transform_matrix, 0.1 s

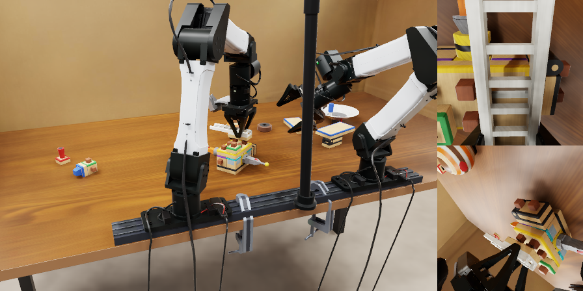R 238 -120 134, 44 66 -60, -80 0 -59, 95. L 250 19 100, 0 -3 -100, 63 -78 2, 31. Camera -722 420 517, 87 -30 -40, -33 -95 -1
right matrix: 0.395 -0.805 0.442 0.238 -0.749 -0.003 0.663 -0.120 -0.532 -0.593 -0.604 0.134; gripper: 0.095
left matrix: 0.777 0.629 -0.004 0.250 0.629 -0.777 -0.029 0.019 -0.022 0.020 -1.000 0.100; gripper: 0.031

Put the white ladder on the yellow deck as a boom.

right matrix: 0.394 -0.806 0.442 0.238 -0.749 -0.003 0.663 -0.120 -0.533 -0.593 -0.604 0.134; gripper: 0.096
left matrix: 0.782 0.623 -0.010 0.250 0.622 -0.782 -0.029 0.019 -0.026 0.017 -1.000 0.097; gripper: 0.000
